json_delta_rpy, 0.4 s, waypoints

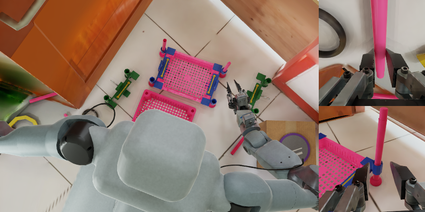R 449 -156 145, 75 53 -40, 61 -79 10, 31. L 44 435 21, 18 28 -94, -84 55 0, 15. Camera 1 -3 1792, 15 6 -99, 37 -93 0

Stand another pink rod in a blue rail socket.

{"right": {"position": {"x": -43.5, "y": -23.2, "z": -10.8}, "rotation": {"roll": -18.4, "pitch": 0.5, "yaw": 17.7}, "grip": 0.37}, "left": {"position": {"x": -18.1, "y": -42.0, "z": 135.7}, "rotation": {"roll": -5.8, "pitch": -1.1, "yaw": 9.0}, "grip": 0.00}}
